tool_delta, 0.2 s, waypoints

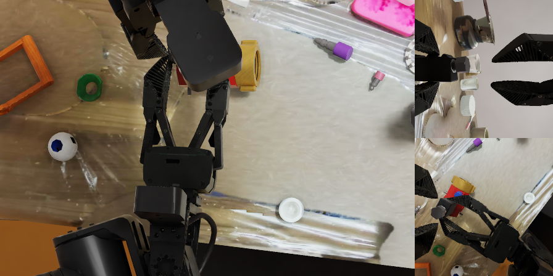R -211 705 172, -15 98 -16, -86 -20 -46, 38. L -228 800 173, 4 10 99, 99 12 -5, 39. Camera 901, -25 96 9, 97 25 0

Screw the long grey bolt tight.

R497507499513496486501 L500500500500500500461
